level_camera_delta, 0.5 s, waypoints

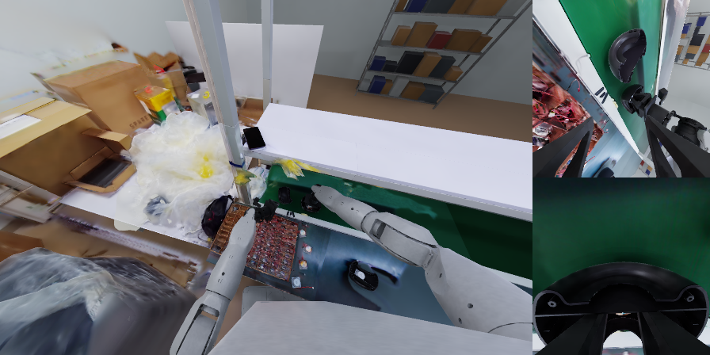R 298 931 462, 3 99 10, 93 1 -36, 34. L 52 818 389, 59 63 51, 39 -77 50, 63. Base. Camera 959, 0 80 60, 100 0 0

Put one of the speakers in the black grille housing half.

R499498503500500501515 L500500500500500500501 B500500500
